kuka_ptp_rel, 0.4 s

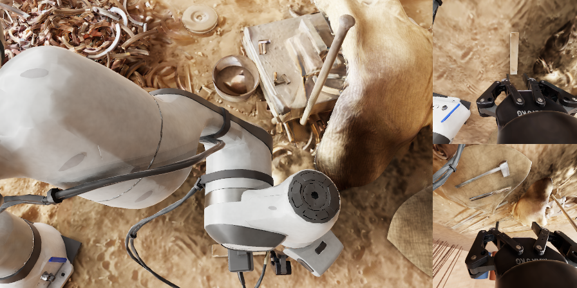R joints -3 -62 -7 -160 -3 127 -6, 356 -439 394, 50 0 -87, -1 100 -1, 88. L joints -55 12 -13 -138 5 149 -3, 182 -78 68, 0 1 -100, 93 36 0, 41. Camera 3 0 907, 38 11 -92, 33 -94 2

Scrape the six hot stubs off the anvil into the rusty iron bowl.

L: PTP_REL {A1 -0.94, A2 5.80, A3 1.47, A4 0.70, A5 2.85, A6 4.95, A7 -2.99}
L: GRIP(41.9)
